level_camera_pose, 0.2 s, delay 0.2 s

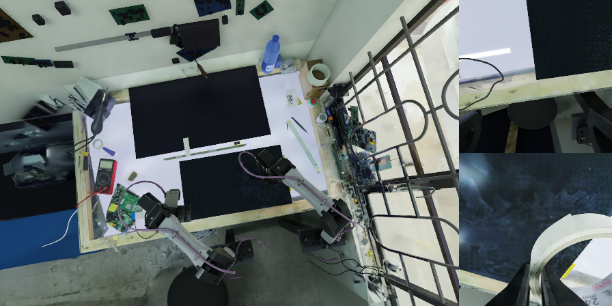R 198 1156 115, 2 100 -2, 82 -1 57, 9. L -218 1088 -46, 6 100 0, 100 -6 5, 90. Camera 1252, 0 98 19, 100 0 0
R550789279502600498582499557009 L446772238506600500600494505090

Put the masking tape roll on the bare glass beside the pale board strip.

R566789288501600499592500540002 L446772238505600500600495505090
